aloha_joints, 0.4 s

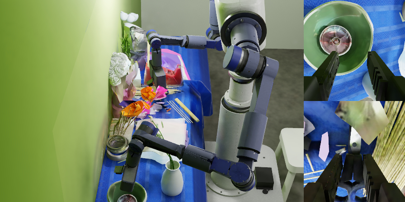R joints -81 91 72 -104 -1 105 -1, 327 -199 43, -5 0 -100, 32 -95 -1, 19. L joints 58 37 -58 -98 -70 72 -18, 400 516 168, 16 -34 -93, -11 -94 32, 28. Camera 221 1793 1552, 5 -78 -62, -100 -7 0
[1.015, 0.643, -1.020, -1.709, -1.220, 1.260, -0.313, 0.34, -1.417, 1.584, 1.252, -1.822, -0.014, 1.830, -0.015, 0.23]

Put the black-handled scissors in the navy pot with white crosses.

[0.988, 0.586, -0.943, -2.054, -0.958, 1.357, -0.304, 0.34, -1.606, 1.415, 1.232, -2.272, 0.114, 1.773, -0.088, 0.09]
